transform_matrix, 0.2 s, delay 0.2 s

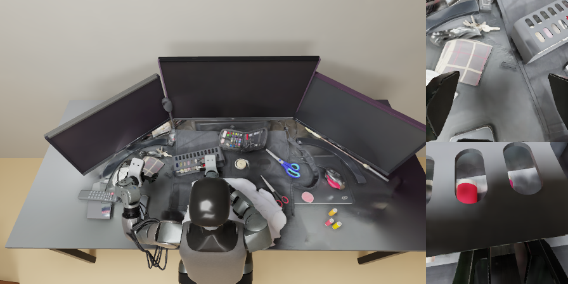R 403 38 35, 82 10 -57, 11 -99 -1, 16. L 282 298 172, 73 -25 -63, -30 -95 4, 82. Camera -188 -16 1130, 55 4 -83, 5 -100 -1
right matrix: 0.566 0.114 0.817 0.403 0.058 -0.993 0.098 0.038 0.823 -0.008 -0.568 0.035; gripper: 0.016
left matrix: 0.611 -0.299 0.733 0.282 -0.160 -0.954 -0.255 0.298 0.775 0.038 -0.631 0.172; gripper: 0.082

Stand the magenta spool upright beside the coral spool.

right matrix: 0.573 0.124 0.810 0.389 0.078 -0.992 0.097 0.036 0.816 0.007 -0.579 0.036; gripper: 0.000
left matrix: 0.611 -0.298 0.734 0.282 -0.161 -0.954 -0.254 0.298 0.775 0.037 -0.630 0.172
